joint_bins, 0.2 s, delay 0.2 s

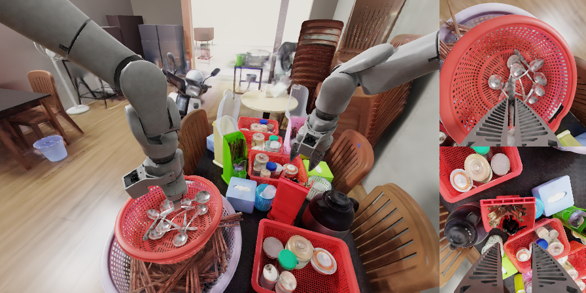R joints 85 -42 -154 -103 8 7 48, 571 -284 300, 25 -7 -97, 61 79 10, 63. L joints -90 28 147 -129 54 -43 -17, 396 164 266, 16 4 -99, 85 50 16, 10. Base. Camera 53 25 746, 81 1 -58, 1 -100 1

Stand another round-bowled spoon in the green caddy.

127 126 131 132 134 133 129 139 126 131 129 122 129 134 121 0 128 128 128
